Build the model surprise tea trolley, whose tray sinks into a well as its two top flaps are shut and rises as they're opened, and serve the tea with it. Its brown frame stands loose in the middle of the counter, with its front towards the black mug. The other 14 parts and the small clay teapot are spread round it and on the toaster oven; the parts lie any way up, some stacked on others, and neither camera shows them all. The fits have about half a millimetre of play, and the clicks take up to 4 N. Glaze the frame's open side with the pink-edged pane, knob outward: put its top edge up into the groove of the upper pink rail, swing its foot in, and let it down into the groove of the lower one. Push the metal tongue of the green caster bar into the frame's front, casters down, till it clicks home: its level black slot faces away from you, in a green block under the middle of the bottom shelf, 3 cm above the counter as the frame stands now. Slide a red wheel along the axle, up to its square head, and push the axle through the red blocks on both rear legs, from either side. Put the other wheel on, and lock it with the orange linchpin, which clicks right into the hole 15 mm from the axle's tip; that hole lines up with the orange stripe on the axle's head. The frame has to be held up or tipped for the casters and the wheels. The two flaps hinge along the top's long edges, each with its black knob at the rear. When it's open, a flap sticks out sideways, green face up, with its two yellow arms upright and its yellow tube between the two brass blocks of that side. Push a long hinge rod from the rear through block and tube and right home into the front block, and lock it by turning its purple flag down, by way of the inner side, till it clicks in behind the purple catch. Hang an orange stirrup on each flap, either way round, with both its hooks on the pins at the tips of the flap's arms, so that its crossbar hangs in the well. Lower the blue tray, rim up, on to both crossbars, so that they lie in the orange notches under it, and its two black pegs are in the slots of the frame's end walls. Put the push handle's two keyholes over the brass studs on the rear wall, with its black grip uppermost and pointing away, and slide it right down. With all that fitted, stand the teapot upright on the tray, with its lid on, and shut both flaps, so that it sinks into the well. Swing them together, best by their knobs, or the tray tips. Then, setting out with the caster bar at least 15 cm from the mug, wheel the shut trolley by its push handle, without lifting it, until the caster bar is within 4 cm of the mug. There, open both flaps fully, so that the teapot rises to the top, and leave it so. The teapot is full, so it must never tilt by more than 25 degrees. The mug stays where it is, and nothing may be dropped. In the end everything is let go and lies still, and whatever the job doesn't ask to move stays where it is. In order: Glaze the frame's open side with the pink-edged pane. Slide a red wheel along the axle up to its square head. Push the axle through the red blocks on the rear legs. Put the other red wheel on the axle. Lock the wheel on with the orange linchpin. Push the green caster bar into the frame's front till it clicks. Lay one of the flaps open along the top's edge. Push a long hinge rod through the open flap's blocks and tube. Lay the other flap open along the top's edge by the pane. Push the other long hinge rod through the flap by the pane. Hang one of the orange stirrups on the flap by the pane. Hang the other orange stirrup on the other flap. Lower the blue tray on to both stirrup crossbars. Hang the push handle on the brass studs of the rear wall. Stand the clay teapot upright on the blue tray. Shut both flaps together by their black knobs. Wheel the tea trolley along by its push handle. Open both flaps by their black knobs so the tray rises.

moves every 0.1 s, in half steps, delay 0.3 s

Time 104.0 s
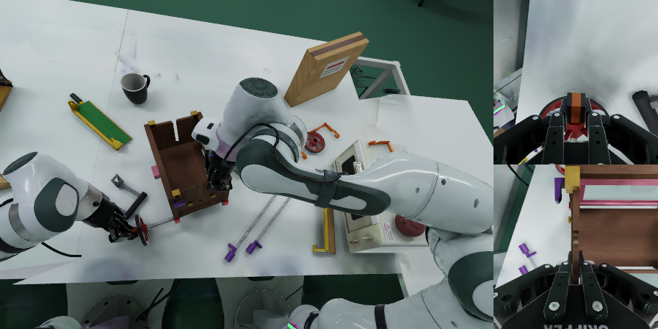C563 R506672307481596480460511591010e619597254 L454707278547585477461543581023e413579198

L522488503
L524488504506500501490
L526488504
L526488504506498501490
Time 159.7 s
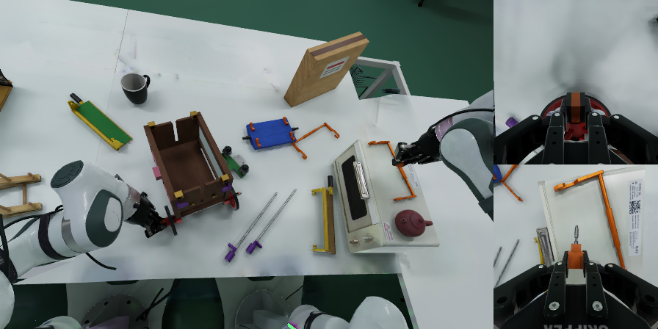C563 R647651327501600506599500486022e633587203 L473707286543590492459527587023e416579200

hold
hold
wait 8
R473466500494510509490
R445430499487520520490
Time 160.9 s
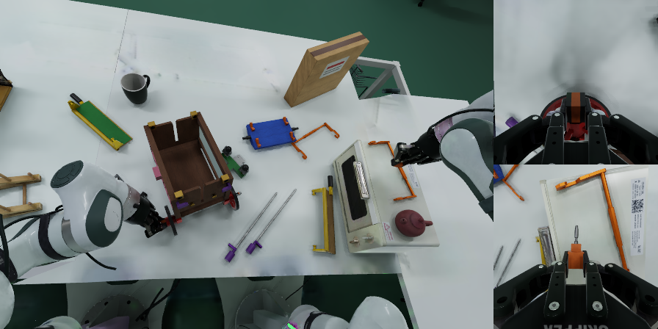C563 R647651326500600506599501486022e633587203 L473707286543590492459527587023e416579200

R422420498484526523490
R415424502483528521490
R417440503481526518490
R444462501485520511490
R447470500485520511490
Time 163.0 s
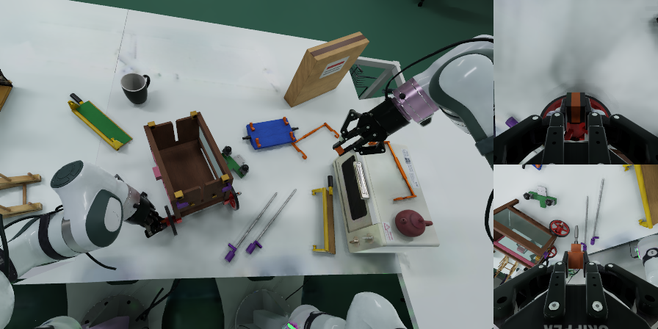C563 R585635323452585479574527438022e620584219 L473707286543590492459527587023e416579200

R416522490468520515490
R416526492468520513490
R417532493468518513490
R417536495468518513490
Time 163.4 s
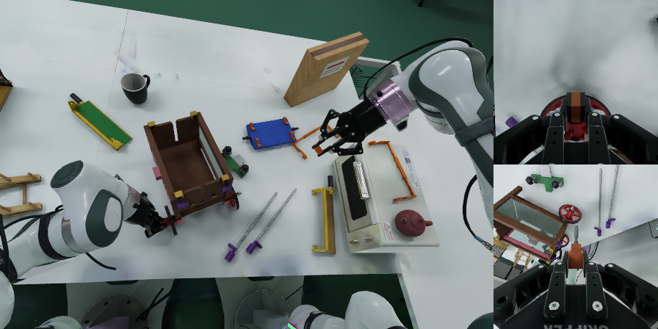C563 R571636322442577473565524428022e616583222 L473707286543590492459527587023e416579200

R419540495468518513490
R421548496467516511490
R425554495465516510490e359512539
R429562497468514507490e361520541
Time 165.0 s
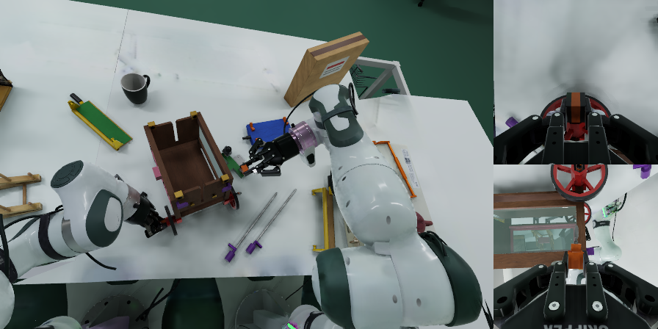C563 R529671320417536457541486410022e571595244 L473708286543590492459527587023e416579200

R500538492488498507490
R500526492492498506490
R500518492494498507490
R498512491494498507490
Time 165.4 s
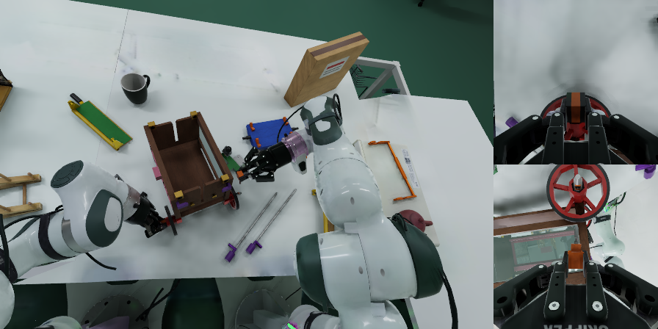C563 R528683319415528455539477411022e567602252 L473708286543590492459527587023e416579200

R498506491496498507490e491514512
R498504489496498507490
R498504489496498507490
R500504490497498505490
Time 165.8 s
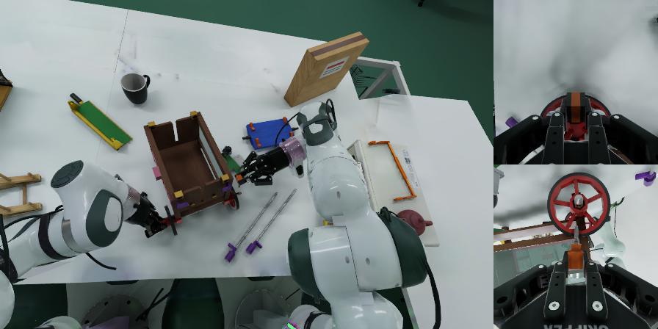C563 R528688319415526455539475412022e565606255 L473708286543590492459527587023e416579200

R500502492497498505490
R499496494499498506490
R497488493498498508490
R497484493498498508490
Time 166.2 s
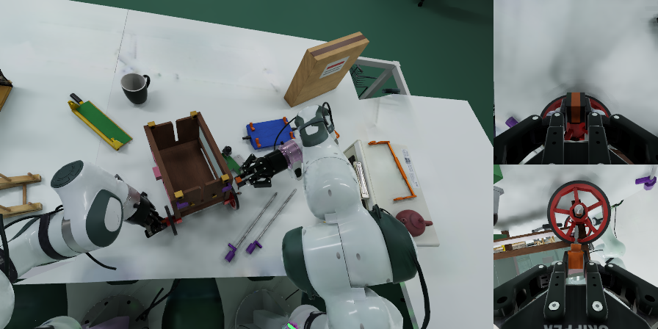C563 R528691318415526454539474412022e564607256 L473707286543590492459527587023e416579200

R497482493498498508490
R497482493499498506490
R496482493499498506490
R497484495
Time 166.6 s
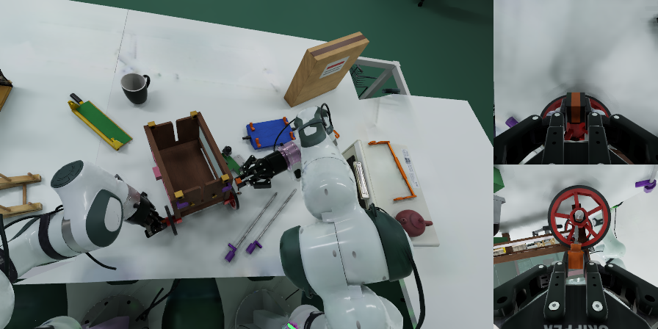C563 R529692318415525455539473412022e563608256 L473707286543590492459527587023e416579200

R497486497
R498490500
R498492500
R498492501
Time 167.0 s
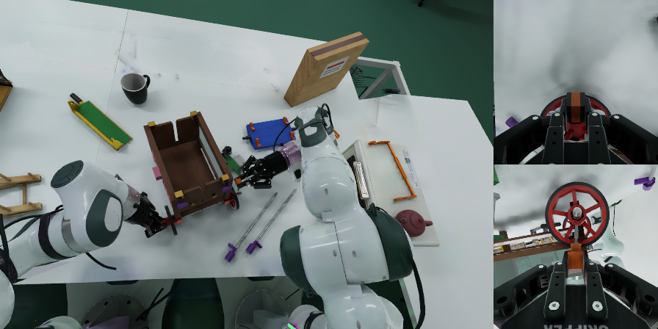C563 R528691317414523454540473412022e563608256 L473707286543590492459527587023e416579200

R500494500
hold
hold
hold
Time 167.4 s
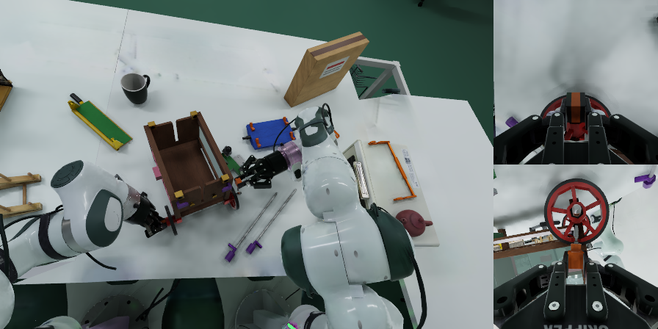C563 R528690317414522454541474412022e564608256 L473707286543590492459527587023e416579200

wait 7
R500510498
R502514499
R502520500501500496490
R502518500
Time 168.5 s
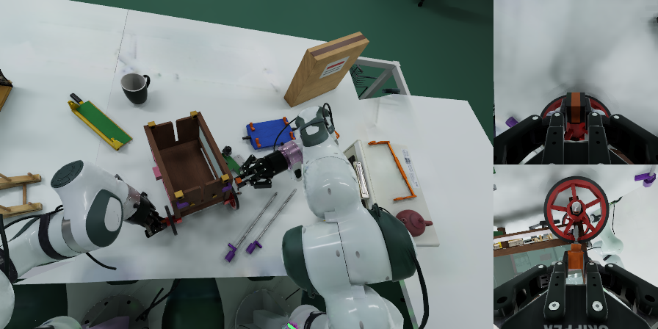C563 R528690317414522454541474412022e564608256 L473707286543590492459527587023e416579200

R502516500
R500512500
R500512500
R500510500
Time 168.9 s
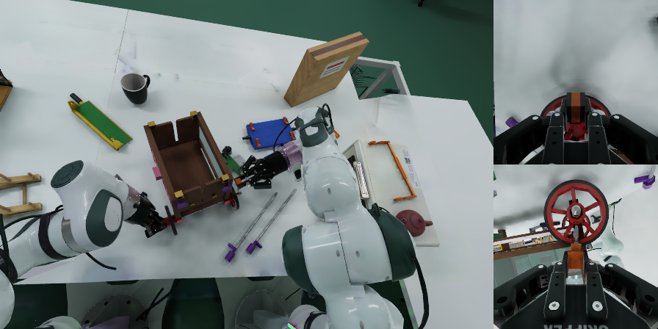C563 R528691317414523454540474412022e564608256 L473707286543590492459527587023e416579200

R500510500
R500510500
R500508500
R500506500
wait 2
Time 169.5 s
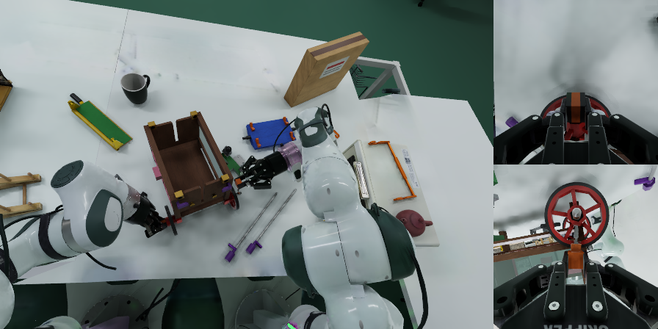C563 R528692317414523454540473412022e564608257 L473707286543590492459527587023e416579200

hold
hold
R499502498
R499504496500500502490
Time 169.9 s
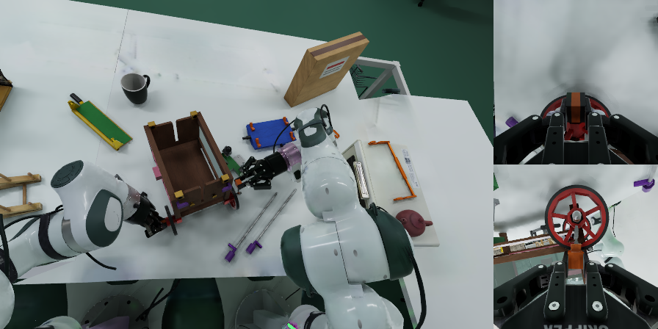C563 R529692317415524454540473412022e564608257 L473707286543590492459527587023e416579200

R501504496
R500504498
hold
hold
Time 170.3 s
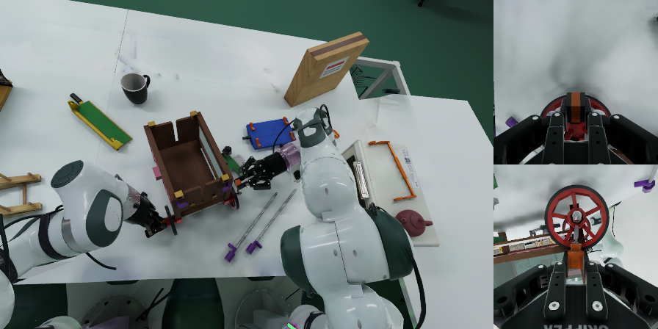C563 R528693317415524453541474412022e563608257 L473707286543590492459527587023e416579200

hold
hold
hold
hold
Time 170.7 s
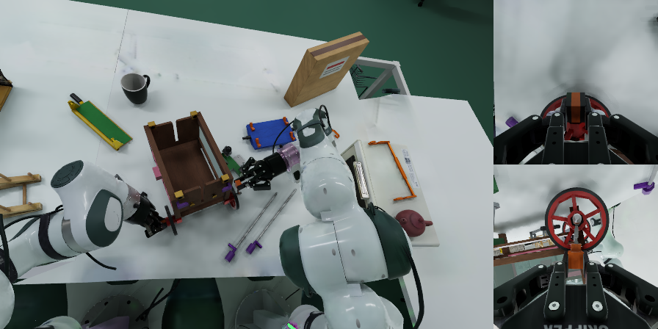C563 R528693316415523453541474413022e563609257 L473707286543590492459527587023e416579200

hold
hold
hold
R500496500
R500496500
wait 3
R502504500
R502510499
R503514497
R503520497
R503522497
R503524497
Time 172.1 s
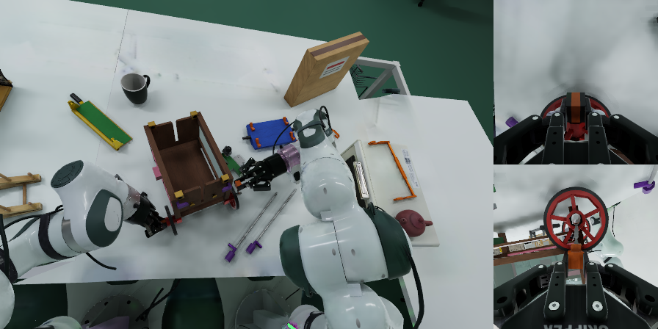C563 R528693316414523454540474412022e563609257 L473707286543590492459527587023e416579200

R503520497
R502516499
R502512499
R502508499
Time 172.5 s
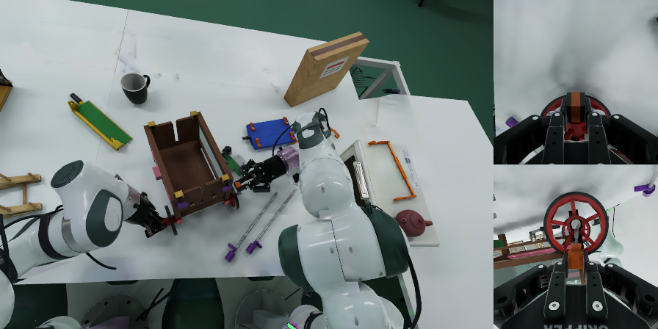C563 R528696316414522454540474412022e563610258 L473707286543590492459527587023e416579200

R502508500
R502508500
R502508500
R502506500
R502506500
R502504500
R502504500
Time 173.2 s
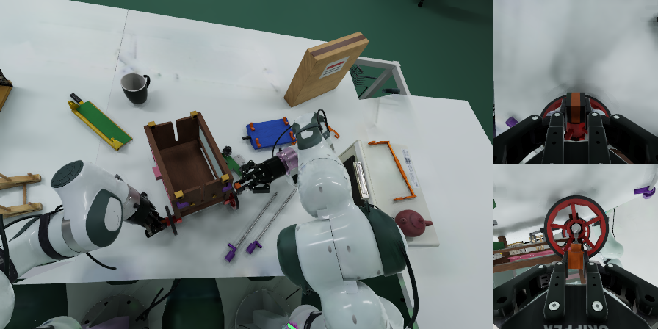C563 R529696316414522454540474412022e562610258 L473707286543590492459527587023e416579200

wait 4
R502506500
R502510499
R505514497
R505518497
R505522497
R505522497
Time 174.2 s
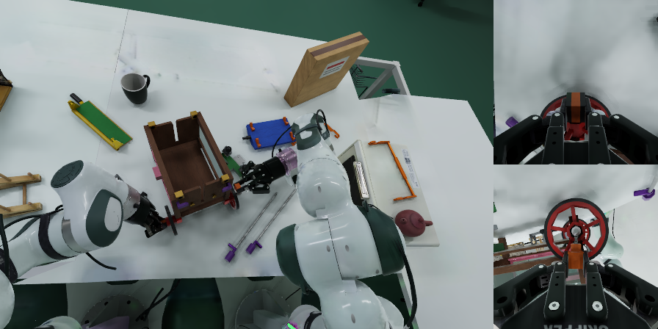C563 R529697315414522454541474412022e562611258 L473707286543590492459527587023e416579200

R505518497
R504516499501500496490
R507520497
R507524497501500494490
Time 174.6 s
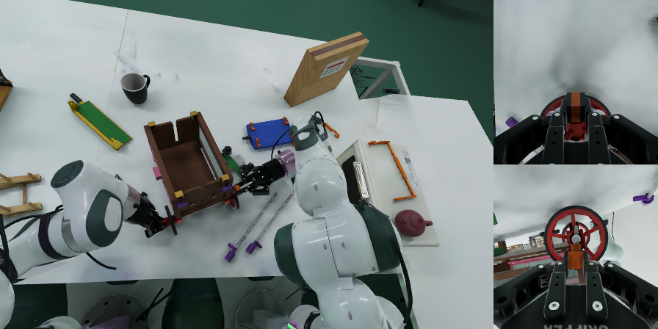C563 R529700315414522453541474413022e562612259 L473707286543590492459527587023e416579200

R509530496502500492490
R509530496502500492490
R509530496502500492490
R509530496502500492490
R509530496502500492490
R507530496502500492490
R507530496502500492490
R507530496502500492490
R507530496502500492490
R507530496502500492490
R507530496502500492490
R507530496502500492490
R507530496502500492490
R507530496502500492490
R507530496502500492516 L498500500500500500516
R507530496502500492516 L498500500500500500516
R507530496502500492516 L498500500500500500516
R505522495501500496510 L499502498500500500508
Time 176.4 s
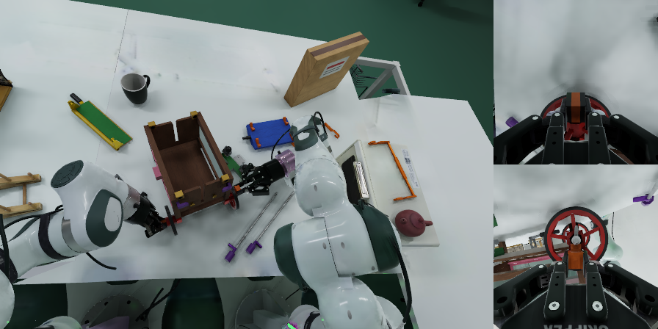C563 R529700315414522453541474413022e561612259 L473707286543590492459527587023e416579200

R497500495 L496508491
R493486496 L496510489
R490478500 L496510491
R492476500 L496510491
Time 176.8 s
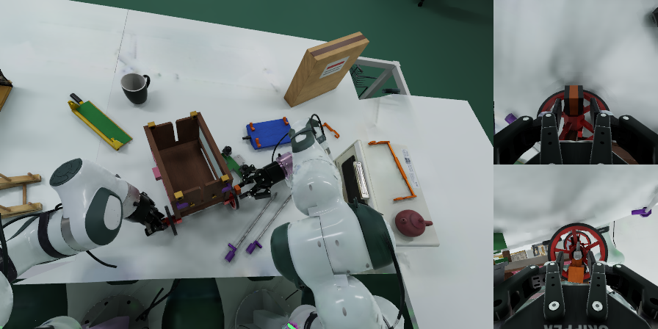C563 R531707314415526454539472412038e560614260 L474706287544590493459527587039e415579200

R494478501 L496508493
R496480501 L499506496
R498486501
R525484514 L493486503
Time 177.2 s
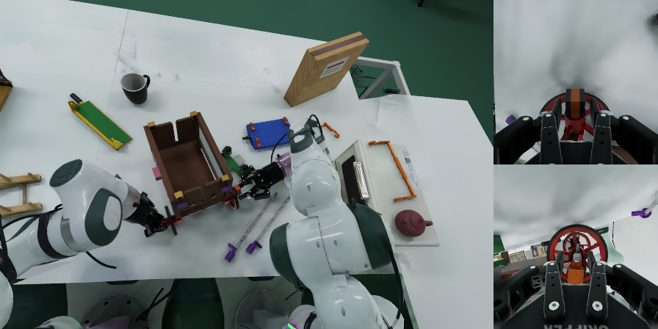C563 R530706314416526453540473412038e560614260 L473707286544590492459528587039e415579200

R553482527 L486468505
R573478538 L480456506
R568470543506498491500 L470438507
R552464541517494481500 L465426508
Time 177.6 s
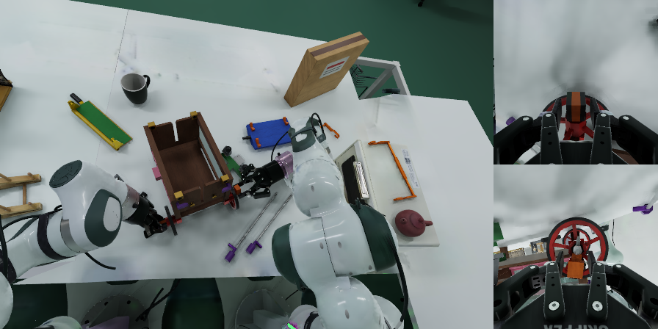C563 R530703315415525454540475412038e561613260 L473707286544590492459528587039e415579199

R525466543525488473500 L471440508
R503468546533484467500 L482458506
R491482553535484463500 L491478504
R489490557536484461500 L495490503
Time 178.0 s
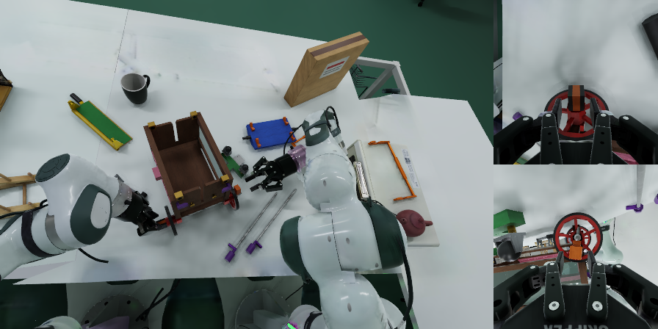C563 R541697321416531456539478411038e564611260 L469699286544589492461527588039e415580193

R492500562536486461500 L495494503
R497506565534486461500 L497494503
R498510567534484459500 L499494504
R500514568534484459500 L501494504
